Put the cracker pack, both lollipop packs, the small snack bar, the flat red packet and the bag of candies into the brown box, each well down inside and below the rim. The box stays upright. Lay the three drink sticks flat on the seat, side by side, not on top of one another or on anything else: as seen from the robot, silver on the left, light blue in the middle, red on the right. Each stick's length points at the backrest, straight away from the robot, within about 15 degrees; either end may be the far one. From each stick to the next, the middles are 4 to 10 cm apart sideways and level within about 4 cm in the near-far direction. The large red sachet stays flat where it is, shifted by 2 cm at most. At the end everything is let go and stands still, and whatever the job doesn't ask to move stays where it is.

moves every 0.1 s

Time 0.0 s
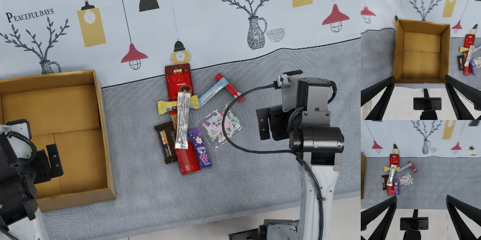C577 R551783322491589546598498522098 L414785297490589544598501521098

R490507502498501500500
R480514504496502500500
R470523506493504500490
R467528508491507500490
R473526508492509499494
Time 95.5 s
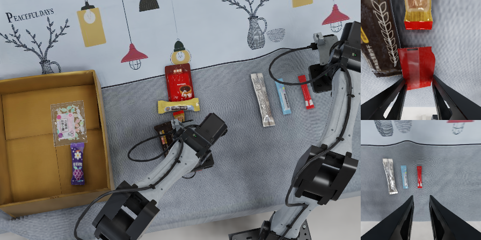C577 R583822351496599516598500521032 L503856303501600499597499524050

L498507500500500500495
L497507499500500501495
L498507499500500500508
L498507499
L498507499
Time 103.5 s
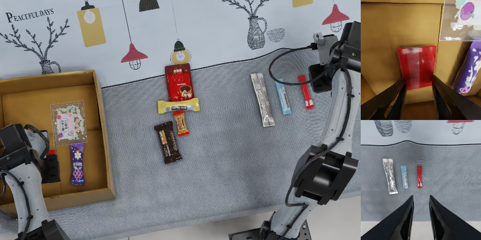C577 R583822351496599516598500521032 L408847296501600505599499513053

L497493501502501500521
L495476501501501501511
L492459501501500503500
L500438504501500504500
L510425502500500503500
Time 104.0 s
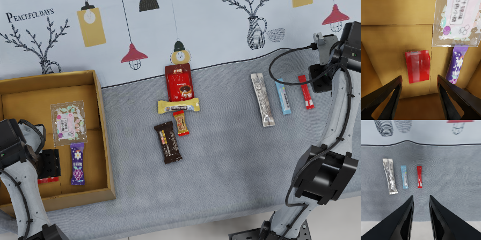C577 R583822351496599516598500521032 L408837300501600509599498513069

L531428500498498502500
L549436500496496501500
L556456497494495500500
L551470495494492500500
L543478494494490500500
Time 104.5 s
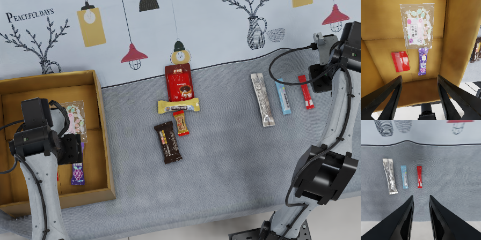C577 R583822351496599516598500521032 L426820304502600507599497511069

L528482495496491501500
L527484499497492502500
L531489502497492502500
L539492505497493502500
L530493504497494502500
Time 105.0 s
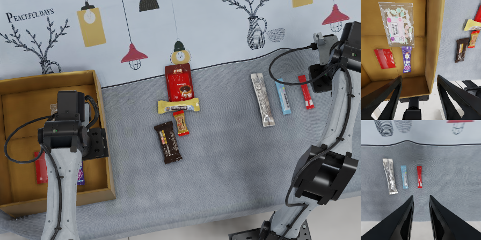C577 R583822351496599516598500521032 L441818306503600505599496515069

L528493504498492503500
L529492505498492503500
L537493507498493503500
L529493505498494502500
L527495505498493503495
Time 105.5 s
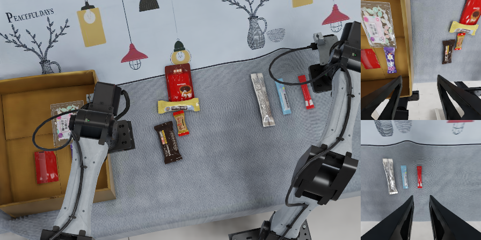C577 R583822351496599516598500521032 L455818310503600504598496518068

L529496505498493503495
L536497507498493503500
L530497504498495503500
L528500504498494503500
L528502504498493503500
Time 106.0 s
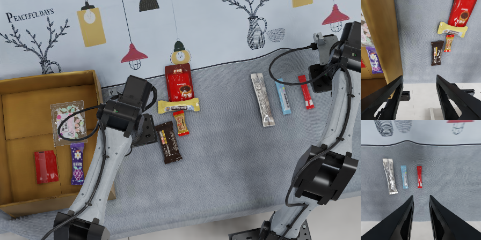C577 R583822351496599516598500521032 L469820314503600502598497522065

L534504507498493503500
L528503504499495503500
L525508504499494502500
L524513505499494502500
L530518509500494502500
